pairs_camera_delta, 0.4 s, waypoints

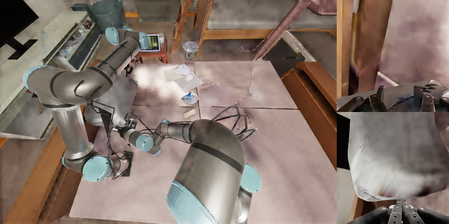R -349 103 642, -79 -16 59, 53 30 79, 1. L -380 -299 782, -43 69 59, 83 3 56, 57. Camera 766, -2 -42 -91

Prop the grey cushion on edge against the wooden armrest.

R: position x=-29 y=-3 z=+13 rotation rx=+0.3 ry=-0.6 rz=+1.9 grip=-1 | L: position x=-25 y=+5 z=+12 rotation rx=-0.5 ry=-0.6 rz=+1.0 grip=-1
